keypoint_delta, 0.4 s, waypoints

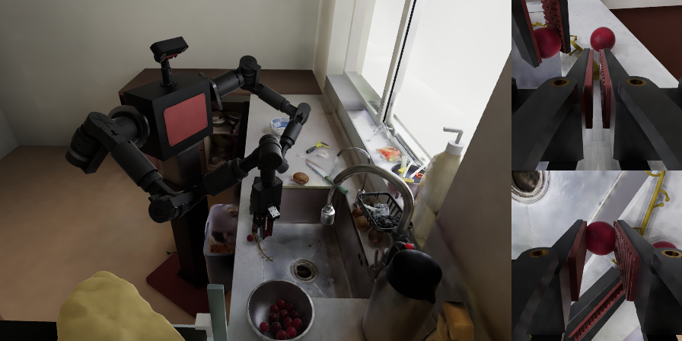R 36 797 774, -1 100 0, -84 0 -54, 21. L -1 808 811, -20 28 -94, -98 0 21, 4. Camera 824, 0 57 82, 100 0 0

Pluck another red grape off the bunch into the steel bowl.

R504486502496500497503500502 L500500500504500499496500501
